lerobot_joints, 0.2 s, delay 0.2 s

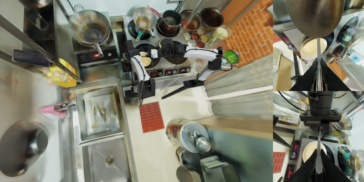R joints 62 107 92 -23 -4 -39, 242 181 564, 30 73 -61, 89 1 46, 11. L joints 6 68 55 -53 25 -80, 275 260 511, 43 -37 -82, 87 -6 49, 8. Camera -185 423 1288, 21 -13 -97, -19 -98 9
{"right_j1.pos": 61.8, "right_j2.pos": 106.6, "right_j3.pos": 91.5, "right_j4.pos": -22.7, "right_j5.pos": -4.5, "right_j6.pos": -38.7, "right_grip.pos": 11, "left_j1.pos": 6.4, "left_j2.pos": 67.6, "left_j3.pos": 55.4, "left_j4.pos": -52.5, "left_j5.pos": 24.8, "left_j6.pos": -79.8, "left_grip.pos": 9}

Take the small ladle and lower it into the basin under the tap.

{"right_j1.pos": 61.9, "right_j2.pos": 106.8, "right_j3.pos": 92.3, "right_j4.pos": -23.4, "right_j5.pos": -4.4, "right_j6.pos": -38.8, "right_grip.pos": 40, "left_j1.pos": 6.4, "left_j2.pos": 67.6, "left_j3.pos": 55.4, "left_j4.pos": -52.6, "left_j5.pos": 24.4, "left_j6.pos": -80.1, "left_grip.pos": 0}
